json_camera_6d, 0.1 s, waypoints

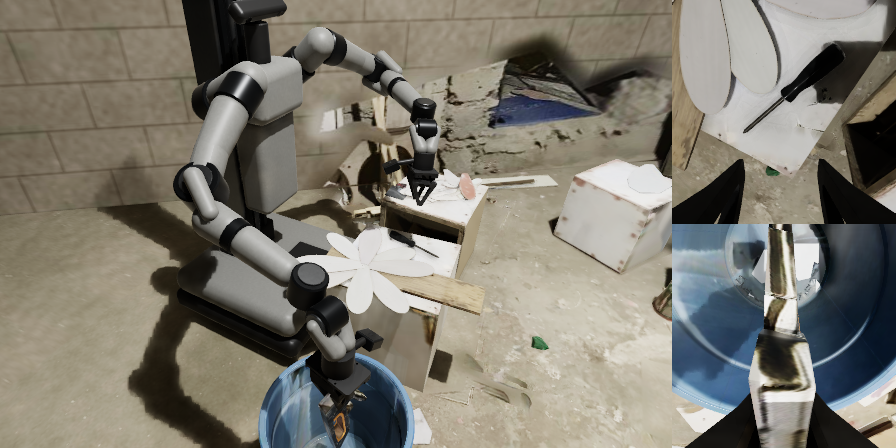R -1 326 751, -4 86 51, 74 37 -56, 22. L 232 -71 1141, -5 91 40, -4 -40 91, 45. Base. Camera 1064, 0 -83 -56
{"right": {"position": [-0.001, 0.326, 0.751], "rotation": [0.669, -0.358, 0.651, 0.742, 0.370, -0.559], "gripper": 0.022}, "left": {"position": [0.232, -0.071, 1.141], "rotation": [-0.998, -0.031, -0.059, -0.041, -0.404, 0.914], "gripper": 0.045}, "base": [0.000, 0.000, 0.000]}

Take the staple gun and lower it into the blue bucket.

{"right": {"position": [-0.001, 0.342, 0.762], "rotation": [0.660, -0.369, 0.654, 0.750, 0.361, -0.553], "gripper": 0.000}, "left": {"position": [0.232, -0.068, 1.143], "rotation": [-0.999, -0.043, -0.033, -0.013, -0.413, 0.911], "gripper": 0.046}, "base": [0.000, 0.000, 0.000]}
